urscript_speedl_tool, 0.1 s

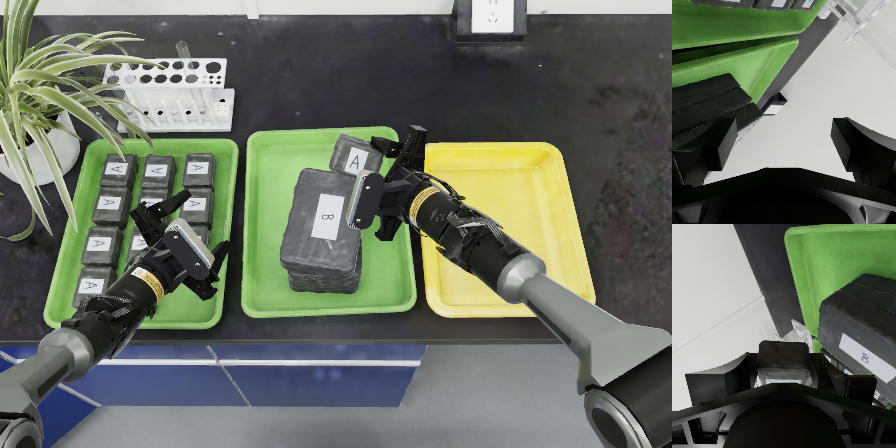R 51 686 468, -46 44 77, -25 77 -59, 53. L -203 741 402, 37 37 85, -53 -67 52, 84. Camera 896, -1 88 48, 100 1 0

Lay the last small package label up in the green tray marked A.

speedl(in_tool([-0.098, 0.012, 0.043, 0.02, -0.36, -0.63]), a=5) # right
rq_move(219) # right
speedl(in_tool([-0.099, 0.012, 0.034, -0.03, -0.32, 0.57]), a=5) # left
rq_move(2) # left
